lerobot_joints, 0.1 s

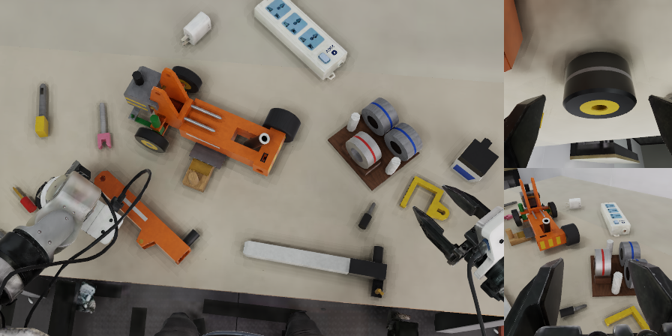R joints -1 -65 -7 2 58 6 50, 305 -215 160, 68 71 -20, 72 -69 0, 48. L joints -46 84 -63 -8 33 15 -68, 261 331 35, 19 46 -87, -92 40 0, 80. Camera 60 -6 935, 32 5 -95, 15 -99 0
{"right_j1.pos": -0.7, "right_j2.pos": -65.4, "right_j3.pos": -7.4, "right_j4.pos": 1.7, "right_j5.pos": 58.3, "right_j6.pos": 6.5, "right_j7.pos": 50.2, "right_grip.pos": 59, "left_j1.pos": -45.6, "left_j2.pos": 84.0, "left_j3.pos": -63.1, "left_j4.pos": -8.4, "left_j5.pos": 32.8, "left_j6.pos": 15.5, "left_j7.pos": -68.4, "left_grip.pos": 98}

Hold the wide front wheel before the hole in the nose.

{"right_j1.pos": -0.7, "right_j2.pos": -65.4, "right_j3.pos": -7.4, "right_j4.pos": 1.7, "right_j5.pos": 58.3, "right_j6.pos": 6.5, "right_j7.pos": 50.2, "right_grip.pos": 59, "left_j1.pos": -44.9, "left_j2.pos": 82.9, "left_j3.pos": -63.8, "left_j4.pos": -5.9, "left_j5.pos": 33.3, "left_j6.pos": 14.6, "left_j7.pos": -66.4, "left_grip.pos": 99}
